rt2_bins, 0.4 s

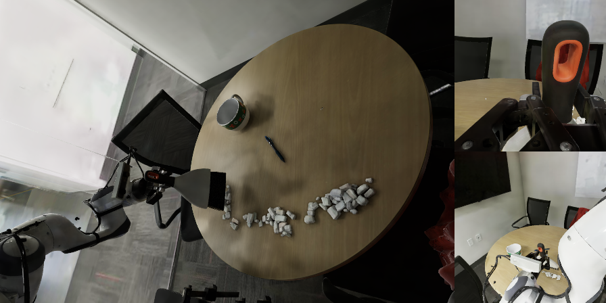R 537 174 242, 12 -99 1, -99 -12 0, 39. Camera 282 -629 757, 38 67 -64, 12 -72 -68

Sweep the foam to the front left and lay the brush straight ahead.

0 128 128 128 128 128 128 255
